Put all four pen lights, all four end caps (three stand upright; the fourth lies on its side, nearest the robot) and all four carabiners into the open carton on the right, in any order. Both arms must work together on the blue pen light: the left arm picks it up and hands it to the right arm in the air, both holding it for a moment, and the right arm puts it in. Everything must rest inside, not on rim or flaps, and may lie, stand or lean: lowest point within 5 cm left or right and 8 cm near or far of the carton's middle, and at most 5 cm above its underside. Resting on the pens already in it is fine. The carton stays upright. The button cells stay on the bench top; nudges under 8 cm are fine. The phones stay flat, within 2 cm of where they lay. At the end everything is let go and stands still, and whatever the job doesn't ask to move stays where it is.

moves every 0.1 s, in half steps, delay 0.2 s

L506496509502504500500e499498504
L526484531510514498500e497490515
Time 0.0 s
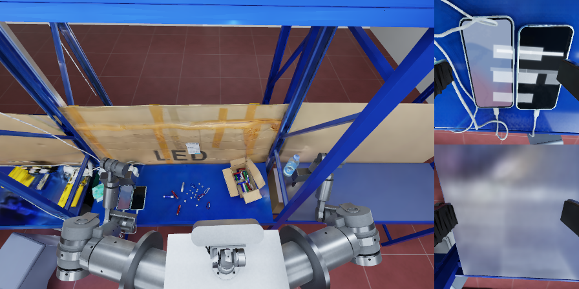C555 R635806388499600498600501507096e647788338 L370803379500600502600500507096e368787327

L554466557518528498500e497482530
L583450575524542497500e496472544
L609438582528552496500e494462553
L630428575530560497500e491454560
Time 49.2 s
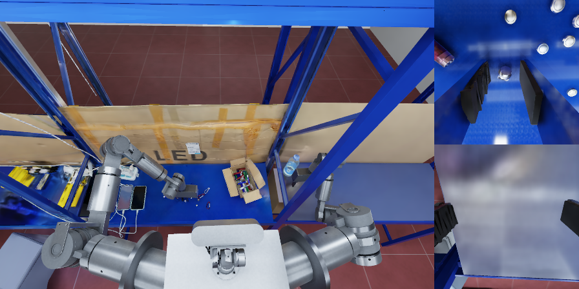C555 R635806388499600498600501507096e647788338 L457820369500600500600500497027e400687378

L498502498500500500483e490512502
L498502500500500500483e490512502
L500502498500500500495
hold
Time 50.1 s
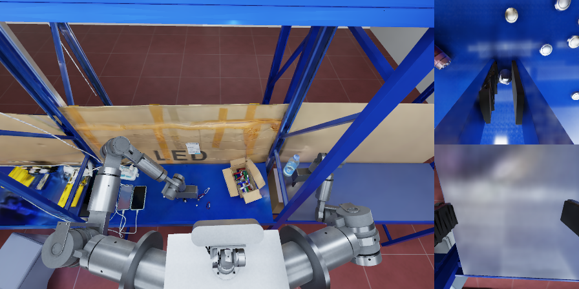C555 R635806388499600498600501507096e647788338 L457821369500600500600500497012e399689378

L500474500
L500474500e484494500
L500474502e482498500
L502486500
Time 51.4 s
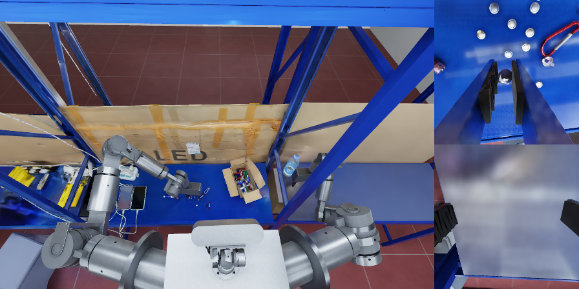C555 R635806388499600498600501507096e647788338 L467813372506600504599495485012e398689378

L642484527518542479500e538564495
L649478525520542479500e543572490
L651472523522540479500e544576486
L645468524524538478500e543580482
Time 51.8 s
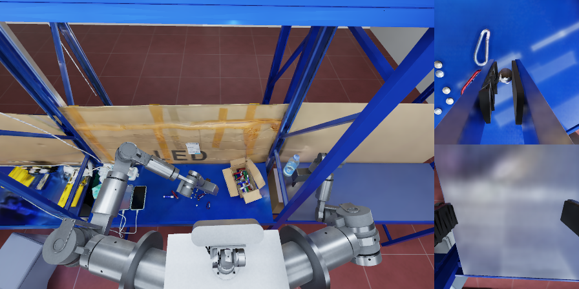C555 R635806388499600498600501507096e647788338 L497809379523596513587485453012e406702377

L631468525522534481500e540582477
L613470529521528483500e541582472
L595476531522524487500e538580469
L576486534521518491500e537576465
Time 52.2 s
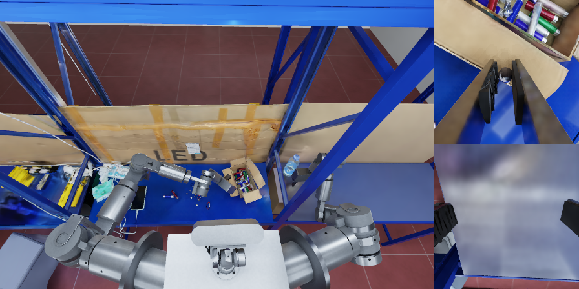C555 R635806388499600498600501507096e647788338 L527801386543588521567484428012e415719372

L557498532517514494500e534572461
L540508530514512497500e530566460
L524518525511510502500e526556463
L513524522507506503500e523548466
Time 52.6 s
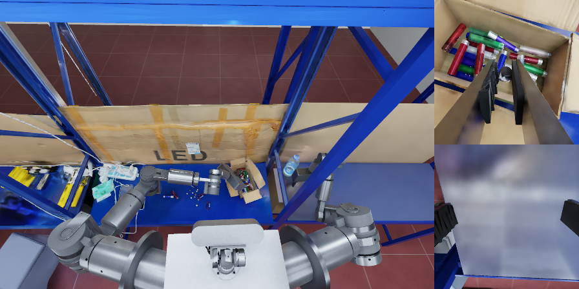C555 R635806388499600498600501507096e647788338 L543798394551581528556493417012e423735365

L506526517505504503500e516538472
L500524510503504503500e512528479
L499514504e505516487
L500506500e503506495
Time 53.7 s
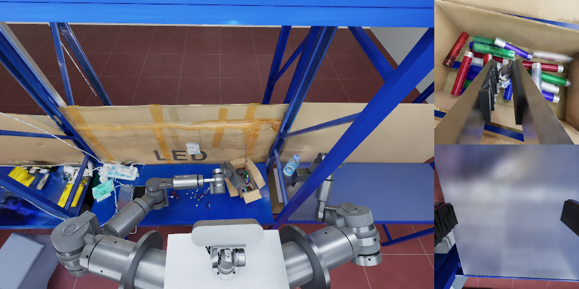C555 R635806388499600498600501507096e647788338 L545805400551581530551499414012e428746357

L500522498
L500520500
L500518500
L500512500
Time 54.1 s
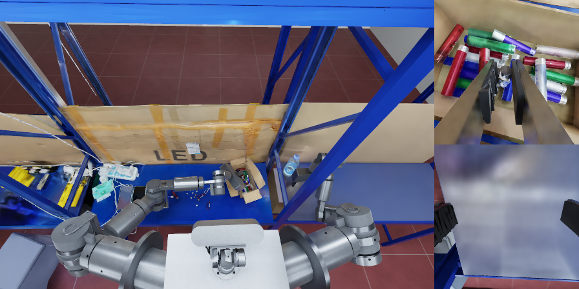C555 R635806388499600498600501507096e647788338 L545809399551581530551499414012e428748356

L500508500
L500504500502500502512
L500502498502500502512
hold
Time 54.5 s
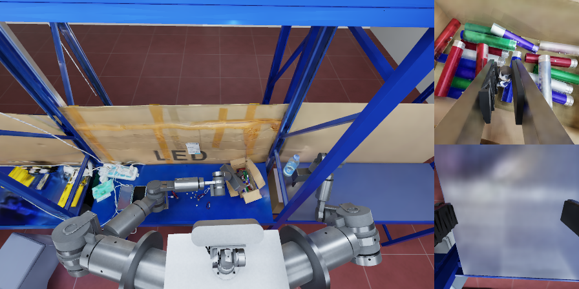C555 R635806388499600498600501507096e647788338 L545812400551581530551500414017e428749355

Le499492506
Le499492506
hold
L500488500
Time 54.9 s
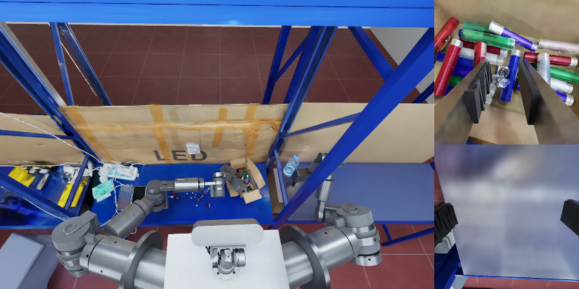C555 R635806388499600498600501507096e647788338 L545812399551581530551500414024e428749355

L502478500
L502474502
L500474500
L500474500
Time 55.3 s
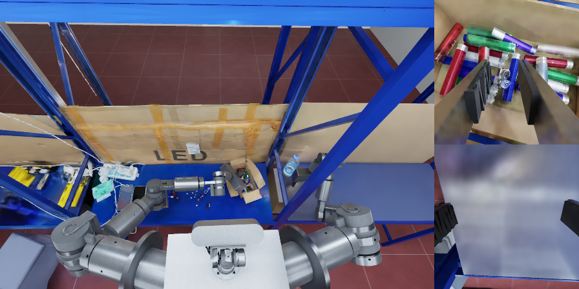C555 R635806388499600498600501507096e647788338 L545809399550581530551501414024e428747356

L500474500
L500474500
L500474500
L500474500
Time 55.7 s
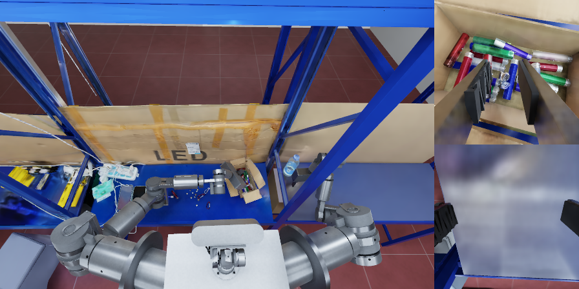C555 R635806388499600498600501507096e647788338 L545803399550581530551501414024e428745358

L500474502
L502486502
Le498488509
Le495490507
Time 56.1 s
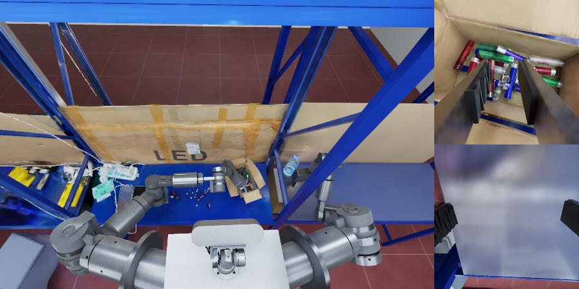C555 R635806388499600498600501507096e647788338 L545798399550581530551500414024e428742359

hold
hold
hold
L496500499500502500500e495496505
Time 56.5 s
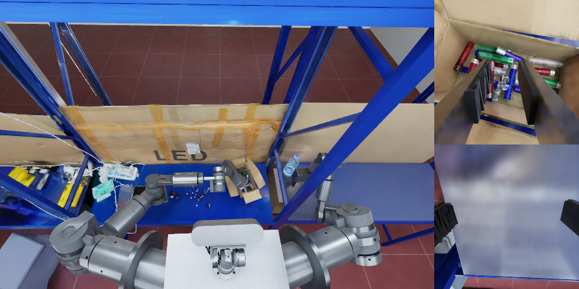C555 R635806388499600498600501507096e647788338 L545798399551581530551500414024e428741360

L488498503505508503500e486490511
L477496507510518510500e480480519
L463496508516526515500e469470528
L449498510519532518500e459462534
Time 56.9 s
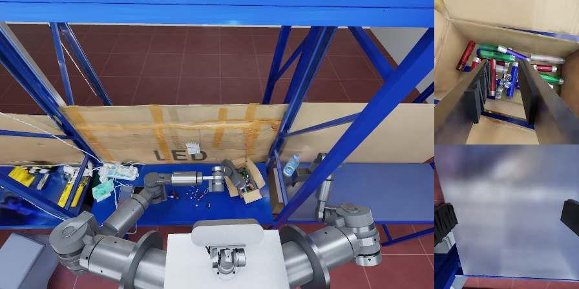C555 R635806388499600498600501507096e647788338 L543797400550581530546504411024e425739362

L434504509519536522500e451454538
L418510509520540526500e443448540
L399516509519544530500e435442539
L382522506518544533500e430436536
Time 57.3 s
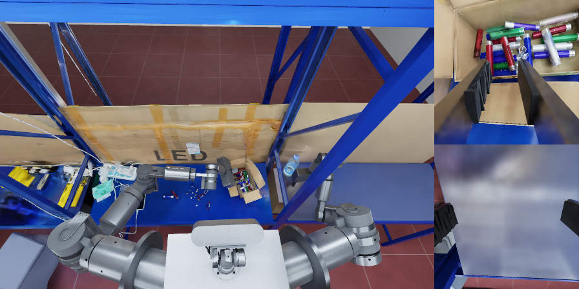C555 R635806388499600498600501507096e647788338 L531798400545585529519522404024e416731369

L365528502514544534500e425434532
L352530497508544535500e422432526
L342530489502542536500e422432520
L338528482498540535500e423434514
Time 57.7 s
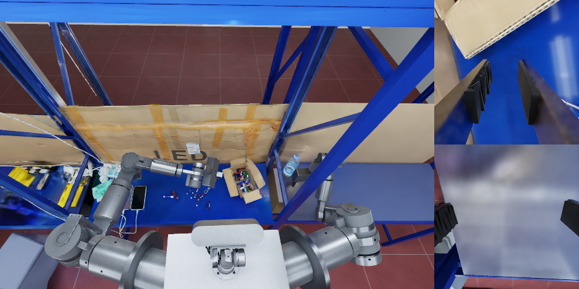C555 R635806388499600498600501507096e647788338 L504804400532591525477533408024e401717376

L338522474495536530500e424438507
L344518466492532527500e425444503
L357514459489528523500e432450497
L373508455486524518500e439456495
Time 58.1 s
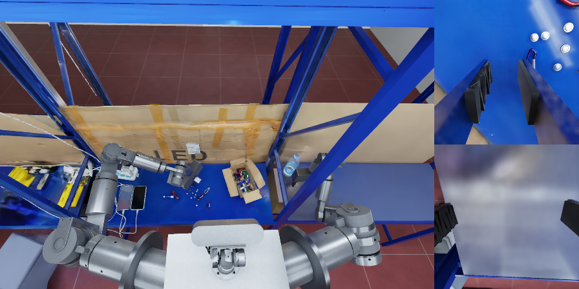C555 R635806388499600498600501507096e647788338 L468810394514598515443520421024e384703379

L391504455487520515500e447464494
L415500460488514511500e459472493
L441498468489510507500e470480495
L467498483495506503500e483490496
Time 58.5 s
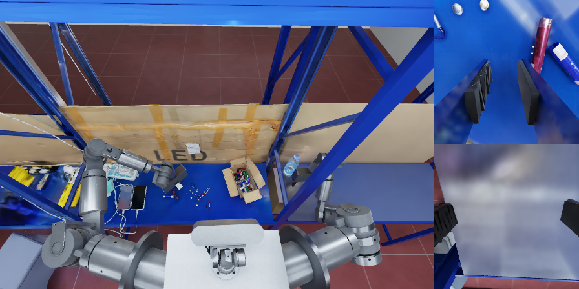C555 R635806388499600498600501507096e647788338 L442812384502600503427504431024e372695378

L488500494e494496499
hold
hold
hold
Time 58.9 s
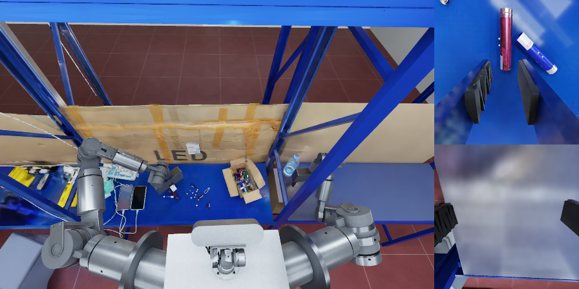C555 R635806388499600498600501507096e647788338 L436812380500600500425500434024e368693377

hold
L498512500
L500522500
L500524500
L500524500
L500524498e494534501
L500522498e492536500
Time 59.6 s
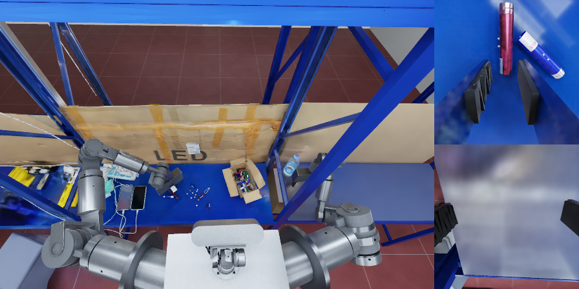C555 R635806388499600498600501507096e647788338 L436816381500600500425500434024e369696378

L500514498
L500510498
L500512500
L500508500
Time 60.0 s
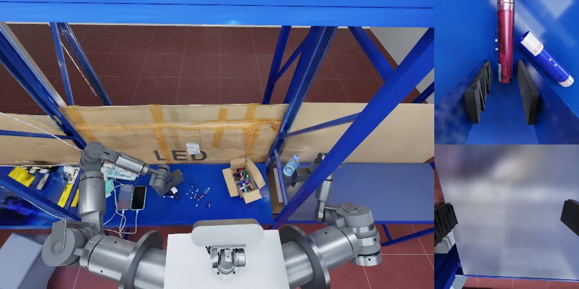C555 R635806388499600498600501507096e647788338 L436820381500600500425500434024e368701378

L500506498e491522498
L500504498500500500486e491520498
L500502498500500500486
hold
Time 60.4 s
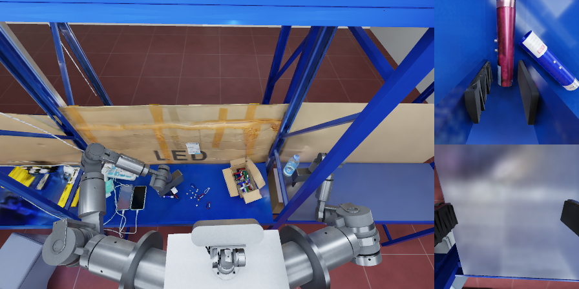C555 R635806388499600498600501507096e647788338 L436821381500600500425500434019e367703378

hold
hold
L500488500500498500506
L500478500
L500474502
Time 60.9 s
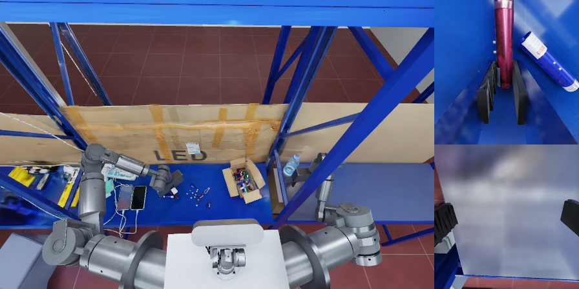C555 R635806388499600498600501507096e647788338 L436821380500600500425500434014e367703378

L500474502
L500474500e485504497
L500474500e485508495
L502488500
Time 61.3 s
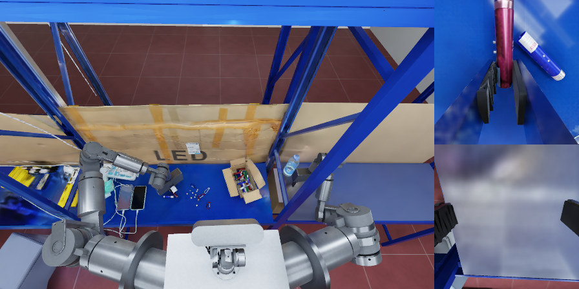C555 R635806388499600498600501507096e647788338 L436815381500600500425500434014e366700377

hold
hold
hold
L507500503e504502501
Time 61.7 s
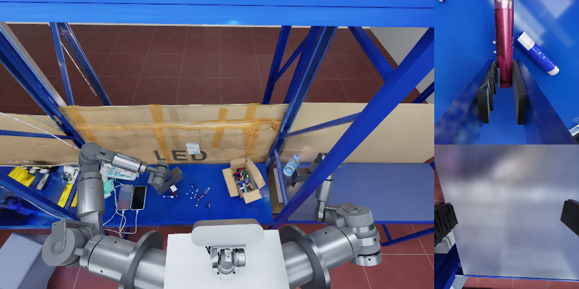C555 R635806388499600498600501507096e647788338 L436813381500600500425500434014e365701377

L524500513503496497500e515508503
L549500526509488494500e528514504
L574500534512482491500e543522507
L595498540513480487500e553532506
L614494542512476483500e563538504
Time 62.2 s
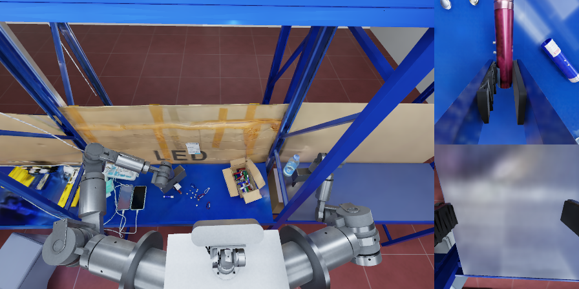C555 R635806388499600498600501507096e647788338 L444813385503600505430506429014e369704378

L632492538512470479500e572544502
L646488530511466475500e580552498
L655482522506462472500e585556493
L657478513501460469500e585558487
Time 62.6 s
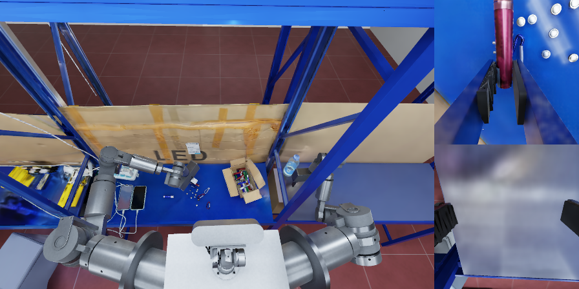C555 R635806388499600498600501507096e647788338 L471811395516597517449523417014e383712378

L657476505498458466500e585562478
L651474494494456464500e584562473
L640474486490456465500e583560467
L627478483486458466500e579558461
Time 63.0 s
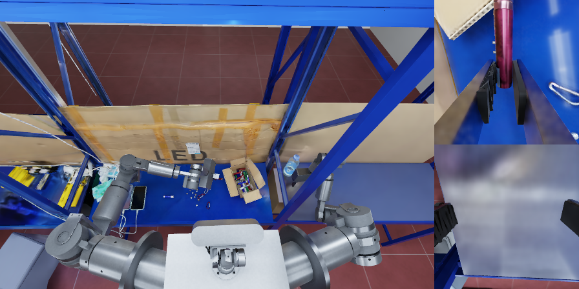C555 R635806388499600498600501507096e647788338 L506805398533591526487532406014e401725375

L612482480483458469500e573554459
L596486478479460472500e566548456
L581490477480464476500e556542458
L563496479483470479500e549534462
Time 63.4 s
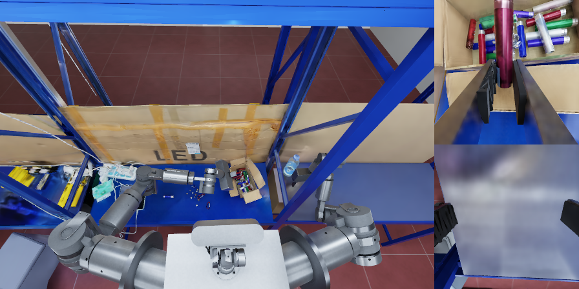C555 R635806388499600498600501507096e647788338 L533799396545584530526520406014e418737366

L549498481484476483500e536528467
L532500487488482491500e529520475
L519502492493490495500e517510486
L507502494e505504495
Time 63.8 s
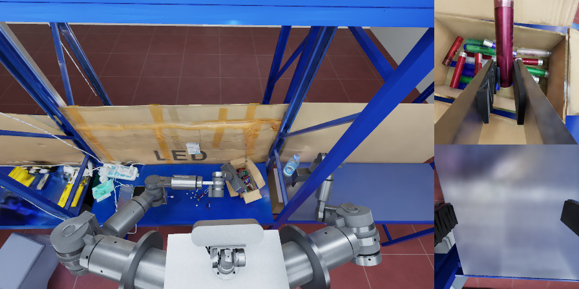C555 R635806388499600498600501507096e647788338 L546798392550581530548502412014e427744359

hold
hold
hold
hold
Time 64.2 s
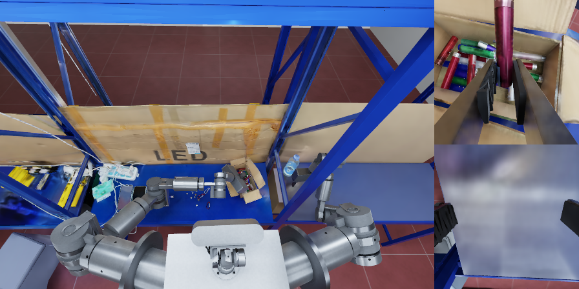C555 R635806388499600498600501507096e647788338 L547798391551581530551500414014e429745357

L500510500
L500522500
L500526500
L500526500
L500526500
L500526500
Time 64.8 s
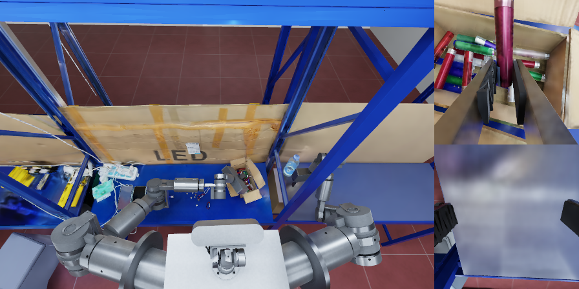C555 R635806388499600498600501507096e647788338 L547803392551581530551500414014e429747356

L498526500
L498524500
L500520500
L500518498
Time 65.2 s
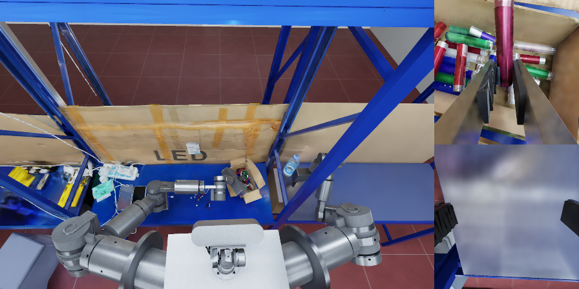C555 R635806388499600498600501507096e647788338 L547808392551581530551500414014e429749355

L500514498
L500508500e497492507
L500504500500500500519e497490507
L498500502502500500519
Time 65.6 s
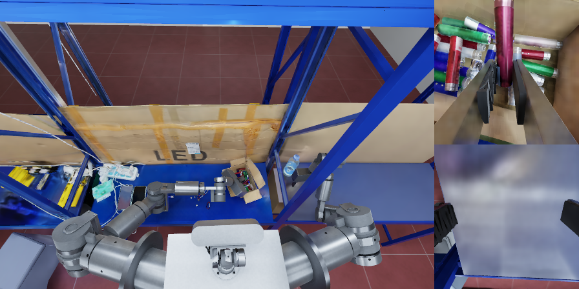C555 R635806388499600498600501507096e647788338 L547812391551581530551500414014e429750354

hold
hold
hold
hold
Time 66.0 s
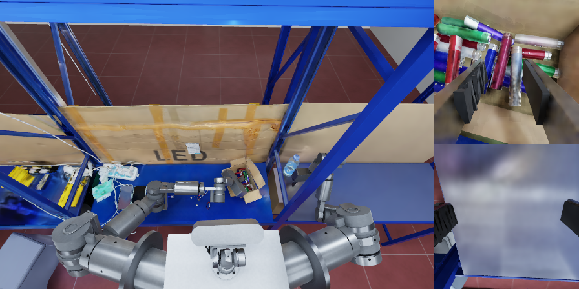C555 R635806388499600498600501507096e647788338 L547812392551581530551500414032e429749355

L500488500
L500478500
L500474502
L500474502
L500474500
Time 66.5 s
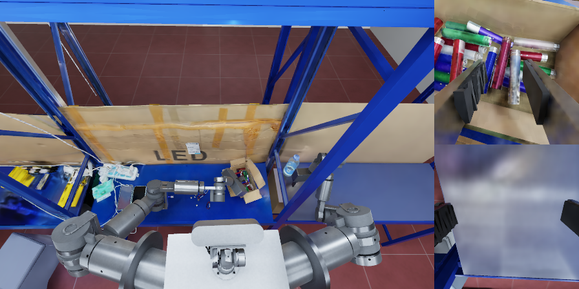C555 R635806388499600498600501507096e647788338 L547809391551581530551500414032e428748355

L500474500
L502474502
L502472502
L500472500
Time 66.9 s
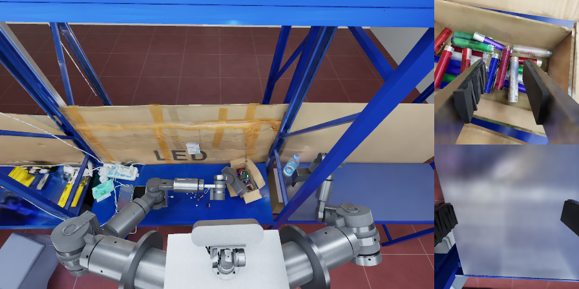C555 R635806388499600498600501507096e647788338 L547803391551581530551500414032e428746357

L500474500
L500474502e499476513
L500474500e499474515
L500474502
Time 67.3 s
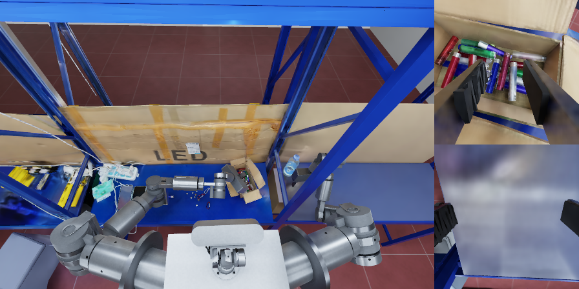C555 R635806388499600498600501507096e647788338 L547798391551581530551500414032e428743359

L500474502
L500484500
L500496500
hold
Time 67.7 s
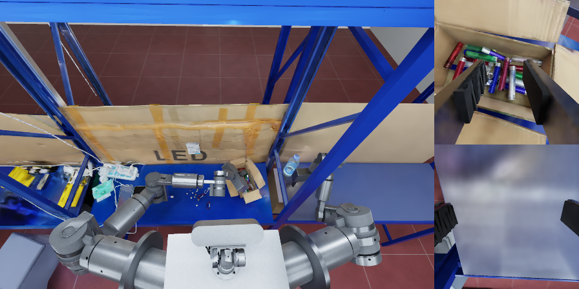C555 R635806388499600498600501507096e647788338 L547793392551581530551500414032e428739361

hold
L486506501497496503500e497496503
L445526502486488511500e483490514
L396544501474478522500e465482525
L358550498468470532500e454474531
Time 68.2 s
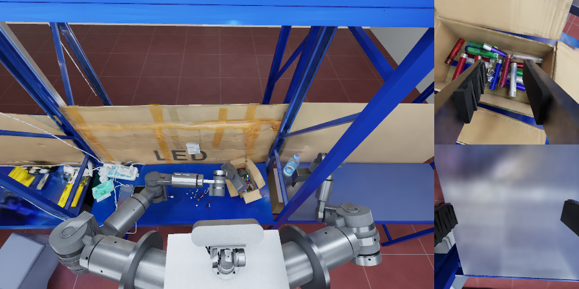C555 R635806388499600498600501507096e647788338 L544794391548583529553499416032e427738362

L337546486465466537500e446468535
L331534477465466537500e442468534
L344518472471472535500e447470529
L375506473478478530500e457476520
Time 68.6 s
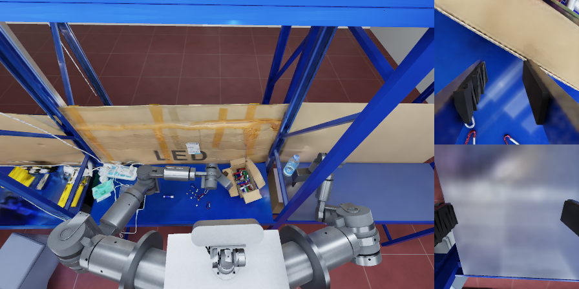C555 R635806388499600498600501507096e647788338 L511805388519597513573495432032e417733368

L427500486488486517500e474486512
L474500496495496505500e489494505
L496500501
hold
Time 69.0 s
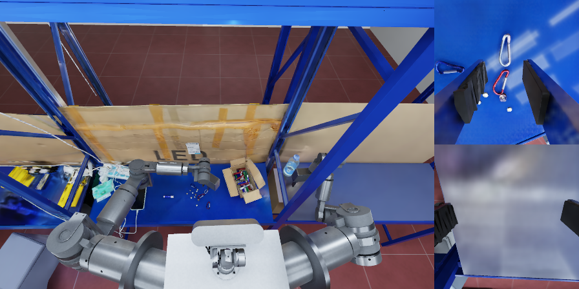C555 R635806388499600498600501507096e647788338 L489806384500600500582500443032e409728372

hold
hold
L500510500
L500522500
L500526500
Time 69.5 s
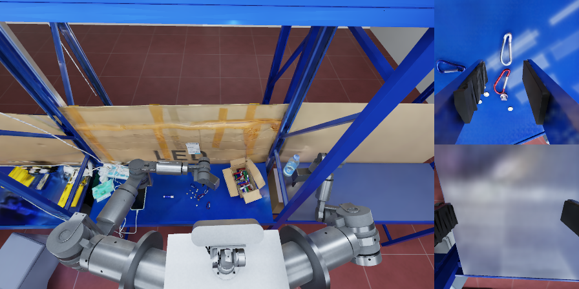C555 R635806388499600498600501507096e647788338 L488807384500600500582500443032e409728372

L500524500
L500524498
L498524498
L498524500
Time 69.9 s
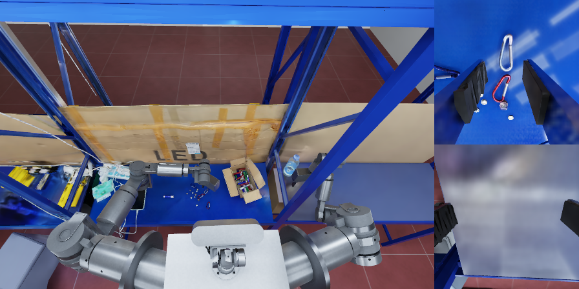C555 R635806388499600498600501507096e647788338 L489812384500600500582500443032e409731371

L500524500
L500524498
L500524498
L500518500
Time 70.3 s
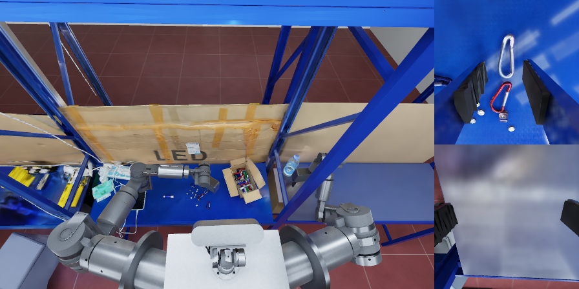C555 R635806388499600498600501507096e647788338 L488817384500600500582500443032e410733370

L500514500
L500510500
L500506500
L500504500
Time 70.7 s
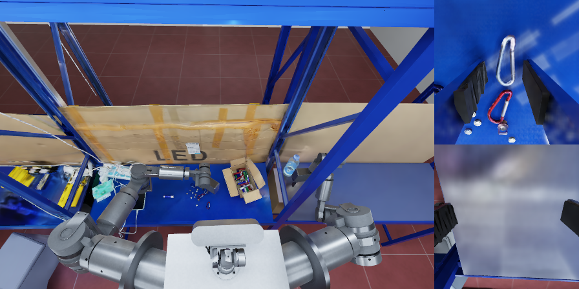C555 R635806388499600498600501507096e647788338 L488821384500600500582500443032e410735370

L500504498
L500502498500500500481
L500500500500500500481
L500500500500500500495
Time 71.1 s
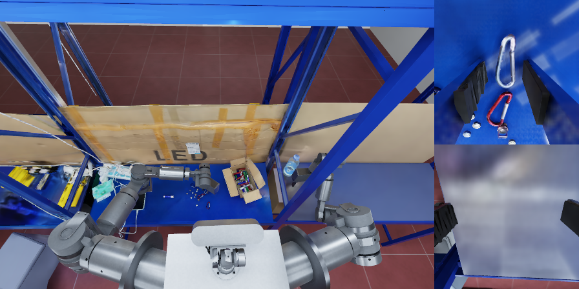C555 R635806388499600498600501507096e647788338 L488821384500600500582500443026e410736369

hold
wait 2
L500490500500500500507
L500478500
L500474502
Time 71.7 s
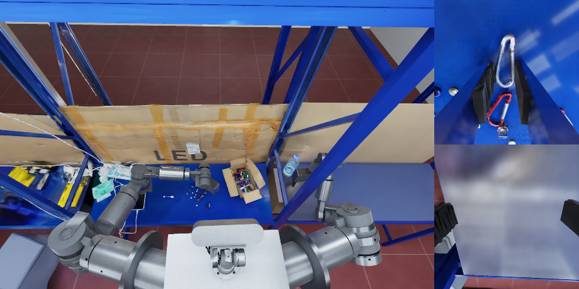C555 R635806388499600498600501507096e647788338 L488821384500600500582500443017e410735370

L500474502
L500474500
L500474500
L500474502
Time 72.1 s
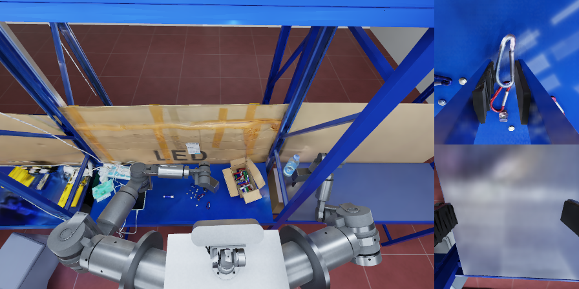C555 R635806388499600498600501507096e647788338 L488816384500600500582500443017e410733371

L500474502
L500474500
L500474500
L500486502
